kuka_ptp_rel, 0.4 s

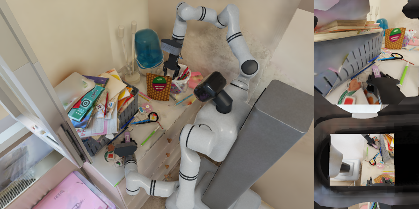R joints 96 52 -135 -69 -55 -96 137, 329 -85 263, -1 26 -97, 100 5 0, 45. L joints 13 -111 67 90 92 72 -99, 348 251 16, 69 -56 -47, -66 -74 -9, 29. Camera -132 602 1049, 39 -49 -78, -78 -62 0

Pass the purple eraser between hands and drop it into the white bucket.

R: PTP_REL {A1 -3.80, A2 0.30, A3 1.80, A4 -0.87, A5 1.97, A6 3.17, A7 -3.15}
R: GRIP(49.9)
L: PTP_REL {A1 1.51, A2 1.56, A3 0.12, A4 5.45, A5 -0.88, A6 1.60, A7 -4.19}
L: GRIP(12.9)
